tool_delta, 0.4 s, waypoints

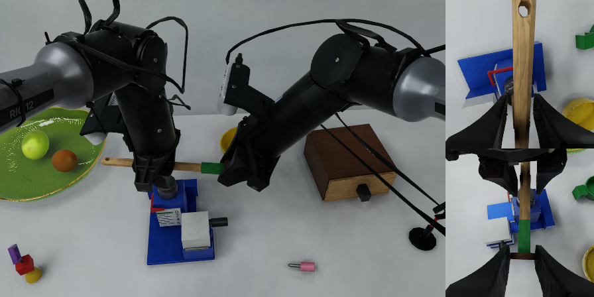R -4 405 350, -61 79 5, 11 3 99, 26. L -102 426 364, 2 99 11, 10 -11 99, 26. Camera 540, -2 72 69, 100 3 0

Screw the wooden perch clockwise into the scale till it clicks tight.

R500500500500500500497 L500499501500500500488
